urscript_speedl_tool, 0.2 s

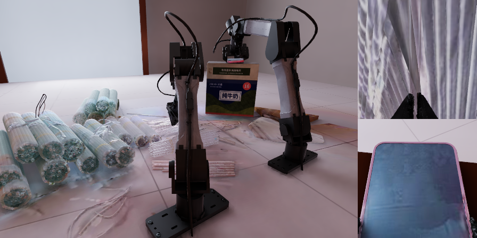R 297 84 1164, 17 61 78, 98 -7 -16, 80. L -24 355 924, -23 90 37, 45 43 -78, 6. Camera 383, 0 34 94, 100 0 0

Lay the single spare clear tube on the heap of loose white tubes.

speedl(in_tool([0.002, -0.002, 0.002, 0.00, 0.00, 0.00]), a=5) # right
rq_move(151) # right
speedl(in_tool([-0.001, -0.002, 0.000, 0.00, 0.00, 0.00]), a=5) # left
rq_move(255) # left
